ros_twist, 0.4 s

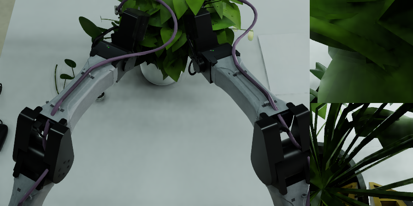R 613 -100 134, 79 10 -61, 1 -99 -15, 12. L 617 46 131, 79 -8 -61, 0 -99 13, 13. Camera -4 -4 876, 48 0 -88, 0 -100 0

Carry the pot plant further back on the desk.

right_twist: {linear: {x: 0.002, y: -0.002, z: 0.020}, angular: {x: 0.02, y: -0.10, z: -0.02}}
right_gripper: {position: 0.034}
left_twist: {linear: {x: -0.002, y: 0.001, z: 0.015}, angular: {x: -0.02, y: -0.08, z: 0.02}}
left_gripper: {position: 0.034}
